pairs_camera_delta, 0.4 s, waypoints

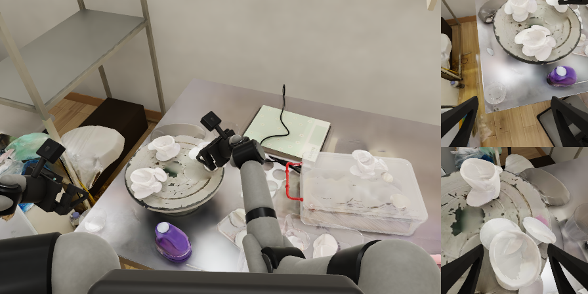R -36 12 1037, -59 10 80, 64 -55 54, 77. L -353 96 823, 39 8 92, 84 36 -39, 88. Camera 906, -3 -71 -70

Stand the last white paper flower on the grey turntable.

R: position x=+7 y=-16 z=-17 rotation rx=+0.4 ry=+0.5 rz=+0.5 grip=+2 | L: position x=+0 y=+0 z=+0 rotation rx=+0.0 ry=-0.1 rz=+0.0 grip=+1
